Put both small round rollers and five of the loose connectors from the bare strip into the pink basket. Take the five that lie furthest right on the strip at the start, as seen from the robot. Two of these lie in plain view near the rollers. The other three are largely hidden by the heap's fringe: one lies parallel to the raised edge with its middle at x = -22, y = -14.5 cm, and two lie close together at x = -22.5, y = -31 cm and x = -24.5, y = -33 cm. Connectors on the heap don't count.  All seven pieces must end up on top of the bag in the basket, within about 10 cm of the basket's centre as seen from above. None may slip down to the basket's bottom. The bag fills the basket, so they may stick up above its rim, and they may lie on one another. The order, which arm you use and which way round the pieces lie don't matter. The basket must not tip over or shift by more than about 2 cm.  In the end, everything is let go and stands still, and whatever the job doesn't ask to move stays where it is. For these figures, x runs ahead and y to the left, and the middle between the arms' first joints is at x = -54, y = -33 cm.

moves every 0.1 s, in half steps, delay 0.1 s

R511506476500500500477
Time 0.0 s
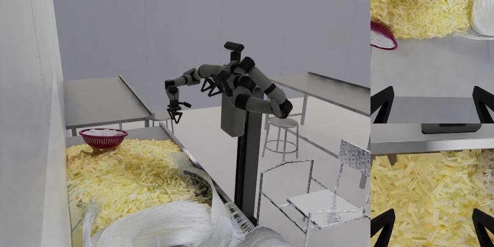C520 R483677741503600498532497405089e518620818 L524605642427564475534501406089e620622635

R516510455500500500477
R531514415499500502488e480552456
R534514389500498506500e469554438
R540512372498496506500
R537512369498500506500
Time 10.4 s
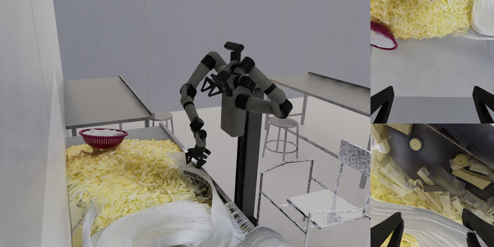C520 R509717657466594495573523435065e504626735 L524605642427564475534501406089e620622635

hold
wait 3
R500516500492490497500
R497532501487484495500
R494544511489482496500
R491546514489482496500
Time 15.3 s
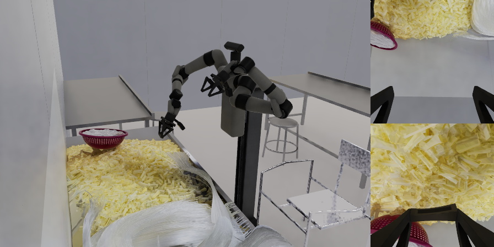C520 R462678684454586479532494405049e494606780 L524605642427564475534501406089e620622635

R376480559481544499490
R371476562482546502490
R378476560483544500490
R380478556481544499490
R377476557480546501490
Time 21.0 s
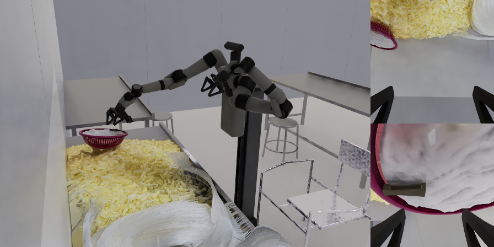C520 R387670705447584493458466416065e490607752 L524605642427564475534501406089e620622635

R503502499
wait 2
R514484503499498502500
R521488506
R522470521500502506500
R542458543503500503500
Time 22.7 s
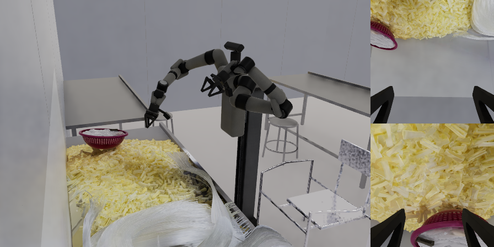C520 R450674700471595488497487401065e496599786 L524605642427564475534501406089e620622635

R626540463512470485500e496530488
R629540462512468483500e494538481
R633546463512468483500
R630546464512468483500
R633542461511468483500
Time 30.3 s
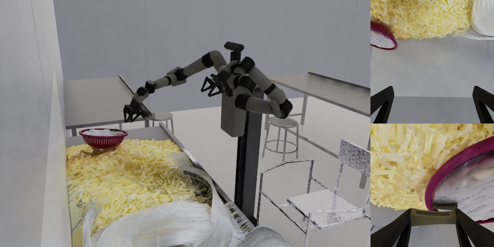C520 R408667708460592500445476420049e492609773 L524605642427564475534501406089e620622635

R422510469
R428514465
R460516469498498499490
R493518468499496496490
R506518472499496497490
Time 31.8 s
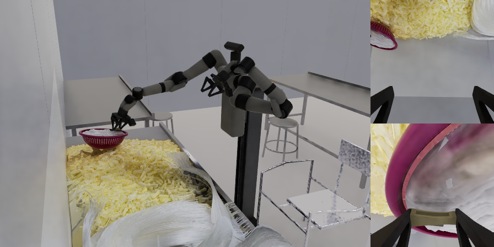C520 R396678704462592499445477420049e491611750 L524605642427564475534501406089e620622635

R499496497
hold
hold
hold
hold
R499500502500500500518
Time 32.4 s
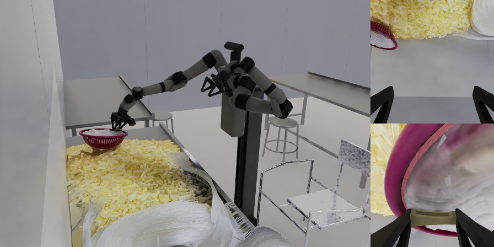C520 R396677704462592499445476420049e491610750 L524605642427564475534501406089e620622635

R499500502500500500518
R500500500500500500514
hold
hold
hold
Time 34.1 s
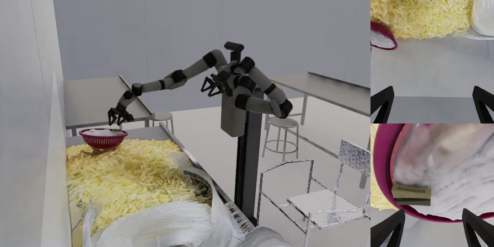C520 R393670703458591497446473420066e490608751 L524605642427564475534501406089e620622635

hold
hold
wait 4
R519486507
R538474512499500504500
R557460529503494503500
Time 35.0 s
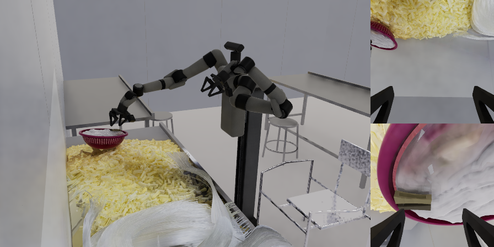C520 R399670700458591495448472420066e491607759 L524605642427564475534501406089e620622635

R565456549506492502500
R596472539508480495500
R618486520510470491500
R620506491512468491500
R615520465510468491500
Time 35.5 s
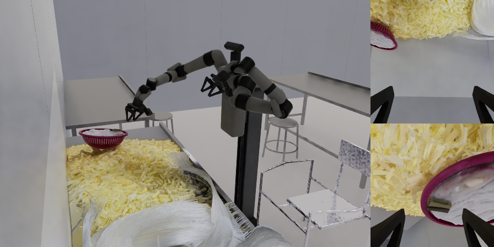C520 R421664705462592493461477411066e493603781 L524605642427564475534501406089e620622635

R616532444509466488500e503518503
R617532441510466489500e499526491
R620540439511466487500
R626542435509464486500
R622540434509464488500
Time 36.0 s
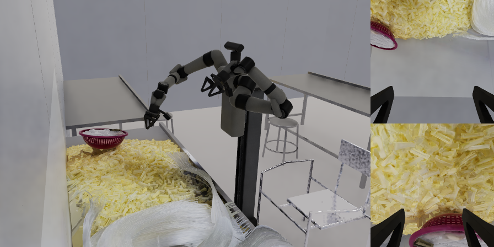C520 R452672690474596491488488402066e493607779 L524605642427564475534501406089e620622635

R621538436510464489500
R624536434509464488500
R625534433509464488500
R624534434509464488500
R624536434509464488500
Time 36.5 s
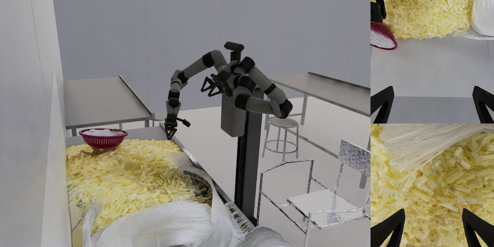C520 R479680675485599492514494401066e493613769 L524605642427564475534501406089e620622635

R618538439510464489500
R621538438510464489500
R621538436508466490500
R621540436506466489500e525518407
R595566449506470489500e531520415
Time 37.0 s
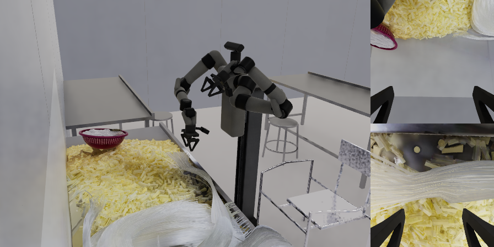C520 R511692658496600499543501410066e497622748 L524605642427564475534501406089e620622635

R567584456503476491500
R530598475501488496500
R516604491
R510584497
R511566500
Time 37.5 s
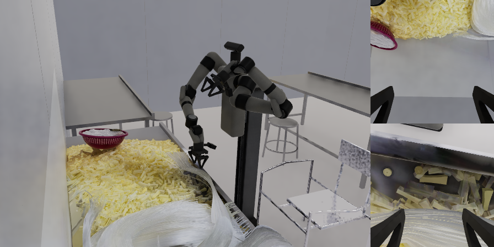C520 R517715653499600501551502414066e504628735 L524605642427564475534501406089e620622635

R515530495
R512508496
R507498498
R507500498
R506500500
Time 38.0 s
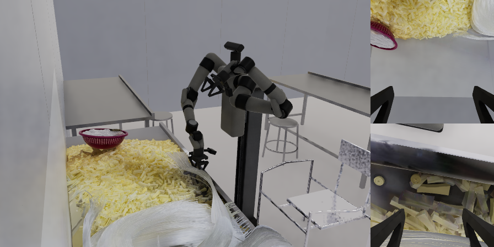C520 R518719653499600501551501414066e506631733 L524605642427564475534501406089e620622635

R507500498
R504500499
hold
hold
hold
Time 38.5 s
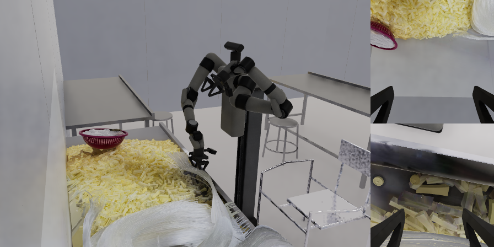C520 R518719652500600500552500415066e507631733 L524605642427564475534501406089e620622635

R502520501
R501538503
R501546504
R501544504
R503534499
R504526499
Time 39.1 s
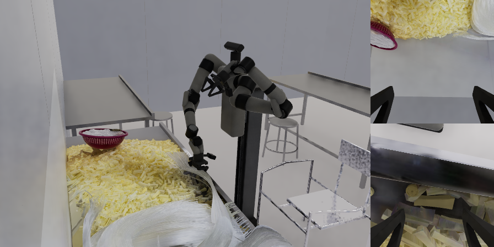C520 R518728653500600500552500415066e510634731 L524605642427564475534501406089e620622635

R504524499
R502526501
R502518501
R502506501
hold
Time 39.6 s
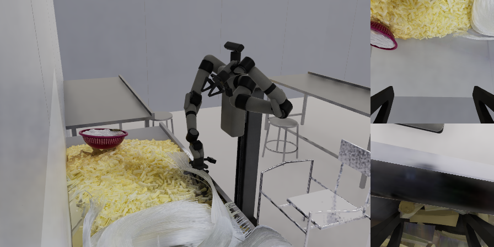C520 R518733653500600500552500415066e512636728 L524605642427564475534501406089e620622635

hold
hold
R499498497500500500474
R501498498500500500474
R500500500500500500486
R497500501500500500491
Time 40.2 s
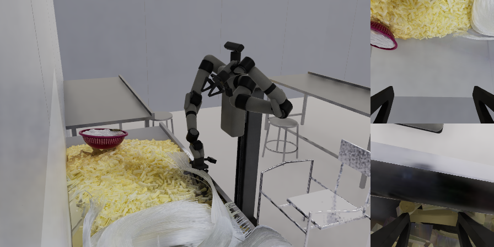C520 R519733653500600500553500415050e512635729 L524605642427564475534501406089e620622635

R497500501500500500491
R497500501500500500491
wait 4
R500476500
R500452500
R496418501
R490400505
R488382509
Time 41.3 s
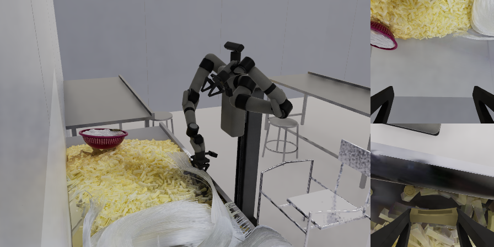C520 R521721652502600499554498416050e508632733 L524605642427564475534501406089e620622635

R487374512503504503490
R455378524500514506490e457454553
R428390535497524508490e456450567
R391428558498538510490
R372454566498544512490
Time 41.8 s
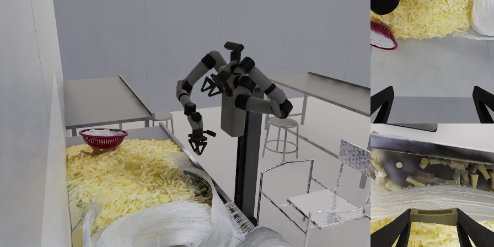C520 R514691656500600496545496411050e498621745 L524605642427564475534501406089e620622635

R368466569496544511490
R372464564495544509490
R376462561493544508490
R376462559492544510490
R376462559492544510490
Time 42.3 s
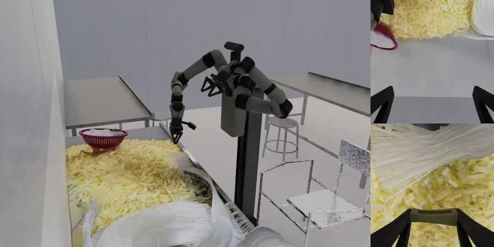C520 R482682671490599493509494401050e493613764 L524605642427564475534501406089e620622635

R378460560491544507490
R378460560491542507490
R378462560493542508490
R376464559493544508490
R373462562492546510490
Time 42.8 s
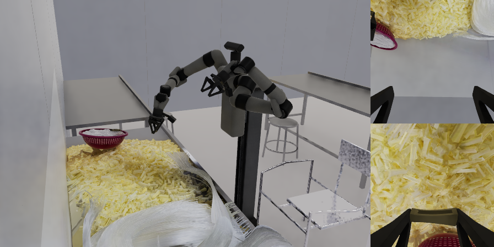C520 R452673685481598491474486404050e492608775 L524605642427564475534501406089e620622635

R376462561492544510490
R380462561491544507490
R381468552491542507490
R382474544491540507490
R400494519494524504490
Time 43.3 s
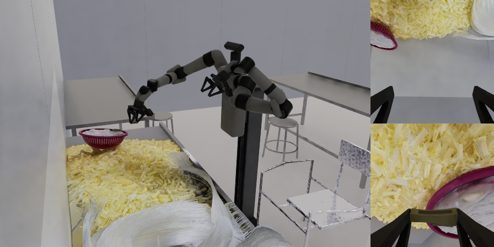C520 R417664702470595494439476424050e492606772 L524605642427564475534501406089e620622635

R414510496497510503490
R429526478
R437532469
R468532471499498497490
R500534470500496494490
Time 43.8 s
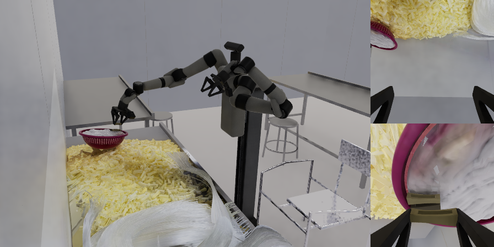C520 R398670703468595495435474429050e490607755 L524605642427564475534501406089e620622635

R512534479502496494490
R520540492503500492490
R516536502502500494490
R506520506
R501504503
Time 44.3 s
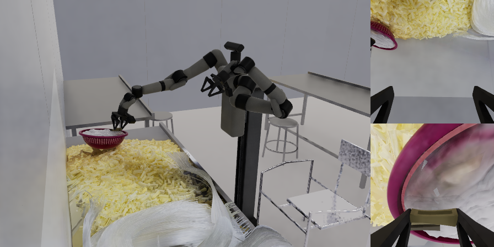C520 R400675699471596495436477427050e491608746 L524605642427564475534501406089e620622635

hold
hold
R497500503
R499500504
hold
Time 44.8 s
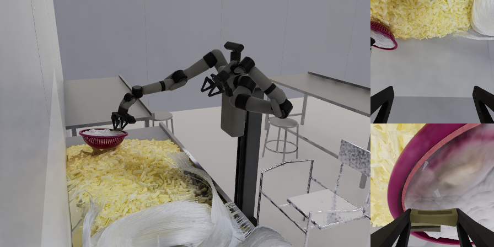C520 R400676700471596495436477427050e491608747 L524605642427564475534501406089e620622635

hold
R498496499
hold
R498498499500500500516
R498498499498500499516
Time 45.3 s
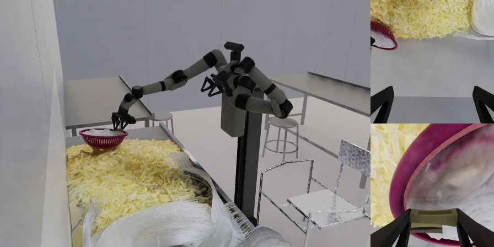C520 R400676700471596495436477427052e491608747 L524605642427564475534501406089e620622635

R502502501501500498511
R505506498
R505504498
R504506499
R497490501499500502500
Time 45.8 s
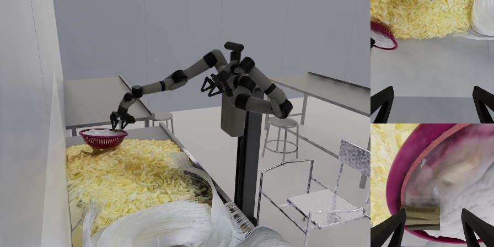C520 R399676699471596495436476427064e491607747 L524605642427564475534501406089e620622635

R490476498
R482460496498502506500
R482456496497500508500
R491476497
R490482498
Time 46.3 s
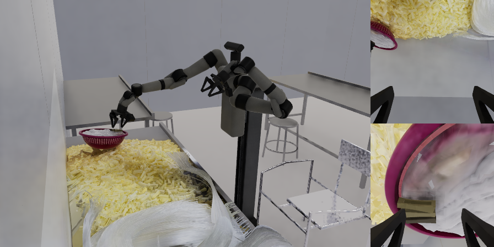C520 R399672699470595494436476427064e491606747 L524605642427564475534501406089e620622635

R491488501
R494490500
R494490500
R494490500
R494492498
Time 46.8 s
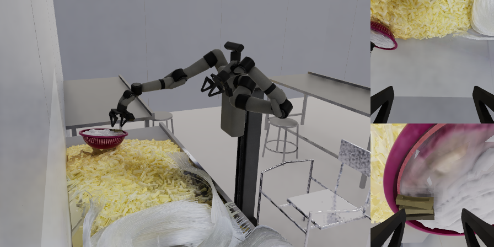C520 R398671699469595494436475427064e491606747 L524605642427564475534501406089e620622635

R499496497
hold
hold
hold
hold
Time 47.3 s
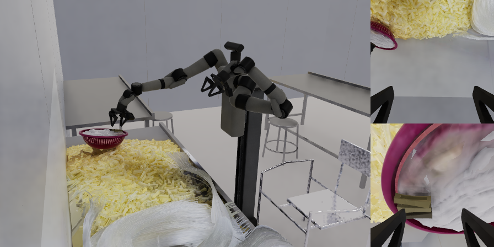C520 R398670699469595494437474427064e491604748 L524605642427564475534501406089e620622635

R508484496499500504464
R517486506499502502464
R524470522501502504479
R547460534502498507500
R574460537504492506500e506466630
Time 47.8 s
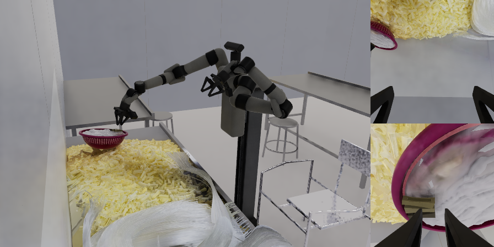C520 R404667698467594493438472427026e491599756 L524605642427564475534501406089e620622635

R597472537509486505500e514468620
R618494539516482504500
R630530524518478502500
R623540507516478504500
R620540491513476505500
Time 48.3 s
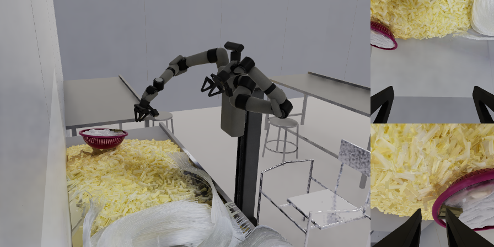C520 R432665703463593496452477415028e495591779 L524605642427564475534501406089e620622635

R620542486513476505500
R620544486513476505500e502512505
R621544484513476505500e499518496
R627552489514478503500
R633560491516478502500
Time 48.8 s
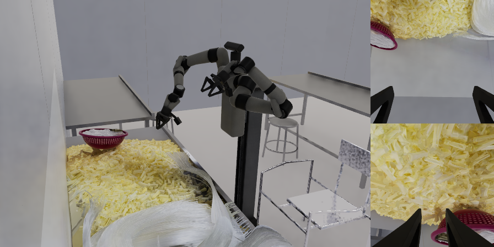C520 R462676699458591497473484405028e496591780 L524605642427564475534501406089e620622635

R632550482516476504500
R627546478514474503500
R626552480514474503500
R624558481513476505500
R597584484512482502500e501580434
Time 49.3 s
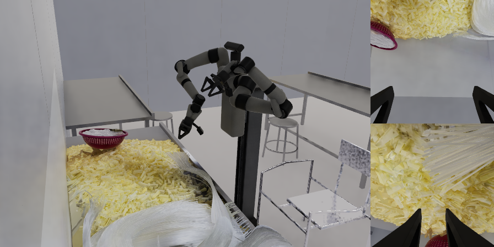C520 R494689696454589499494495400028e495598768 L524605642427564475534501406089e620622635

R566606488509488499500e507600451
R522616504507498498500
R506614506
R488586498
R487566500
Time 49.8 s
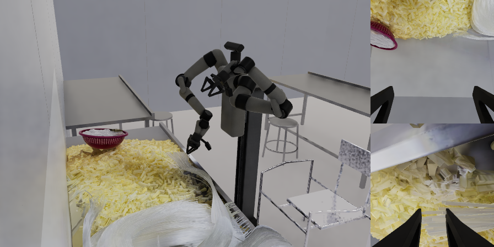C520 R501715695452588501500501400028e497617758 L524605642427564475534501406089e620622635

R494534498e507530509
R501514498e504518508
R508506503
R510508508
R510506508
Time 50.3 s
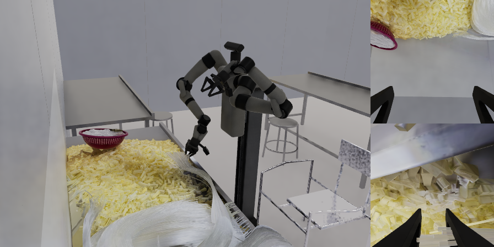C520 R500719693452588498502499400028e498622759 L524605642427564475534501406089e620622635

R510506508
R507504505
R503504503
R503502503
hold
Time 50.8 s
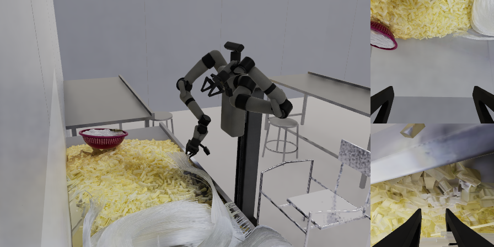C520 R501720694453588500502500400028e498622759 L524605642427564475534501406089e620622635

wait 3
R492518499
R485534501
R481542499
R482538496
R486530493
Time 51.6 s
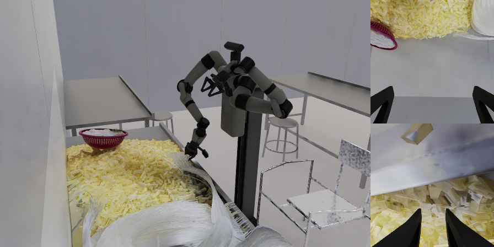C520 R498726696453588501501502400028e499625759 L524605642427564475534501406089e620622635

R488526491
R489524490
R486524493
R492514493
R498504493
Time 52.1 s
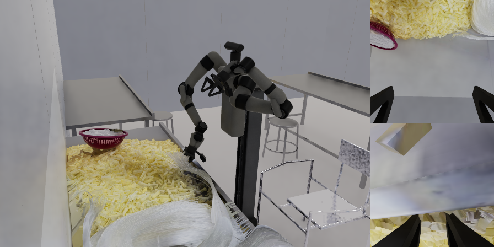C520 R495732696453588501501502400028e500629759 L524605642427564475534501406089e620622635

R501500492
R498500493
R498500493
R498500493
R499500496
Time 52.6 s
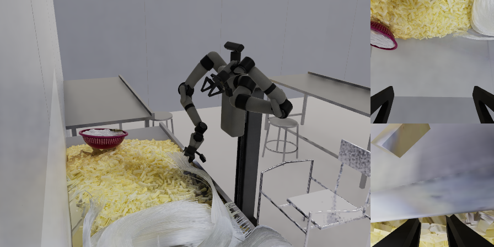C520 R495732695453588501501501400028e501629759 L524605642427564475534501406089e620622635

R499500496
hold
hold
R500500500498500499480
R500500500500500500480
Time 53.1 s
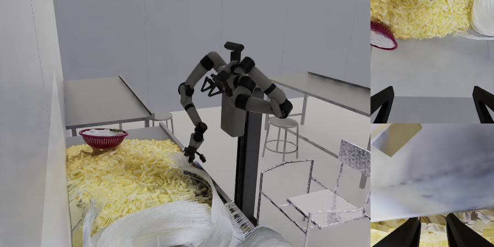C520 R495732694453588499502500400017e501629758 L524605642427564475534501406089e620622635

R499500502500500500491
hold
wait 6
R511478500
R522456499
R528420500
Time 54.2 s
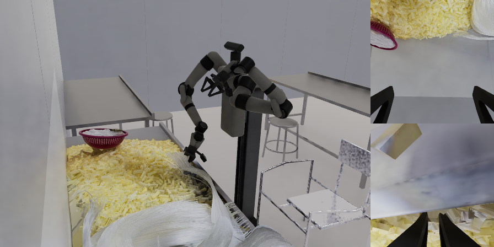C520 R497730694454589499502500400012e500627759 L524605642427564475534501406089e620622635

R525396501
R516376504
R509364503
R470368506498508506490e484414539
R437378509495512507490e491418554
